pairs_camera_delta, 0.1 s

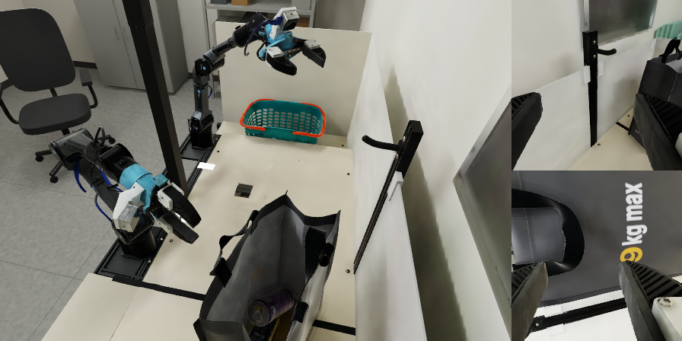R -131 121 630, 77 58 -26, -20 61 77, 63. L 132 -271 785, 47 68 -56, -88 32 -35, 78. Camera 825, 0 -75 -67

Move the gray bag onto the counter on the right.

done
